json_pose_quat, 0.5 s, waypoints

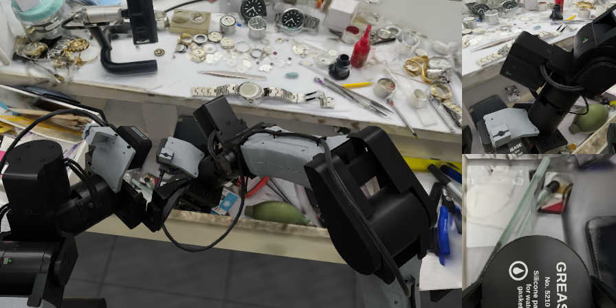R 301 143 26, 3 58 -81, 100 -7 -1, 70. L 221 148 234, 78 -55 -29, -58 -82 -1, 97. Camera -121 0 779, 56 7 -82, 14 -99 1
{"right": {"position": [0.301, 0.143, 0.026], "rotation": [0.213, -0.696, -0.649, -0.221], "gripper": 0.070}, "left": {"position": [0.221, 0.148, 0.234], "rotation": [0.179, 0.765, -0.245, 0.568], "gripper": 0.097}}

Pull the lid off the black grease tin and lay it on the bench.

{"right": {"position": [0.304, 0.089, 0.216], "rotation": [0.416, -0.753, -0.483, -0.161], "gripper": 0.060}, "left": {"gripper": 0.098}}
